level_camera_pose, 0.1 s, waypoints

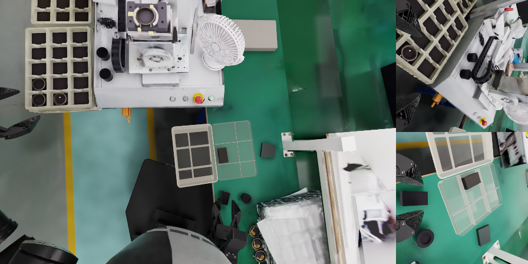R 165 826 -184, 18 72 67, 96 0 -27, 42. L -441 655 143, 63 57 53, 66 -2 -75, 92. Camera 884, 7 99 9, 100 -7 0
R541706204518572567596500473042 L390664286563557553566498425092

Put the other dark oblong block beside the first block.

R541709204518572567596500473042
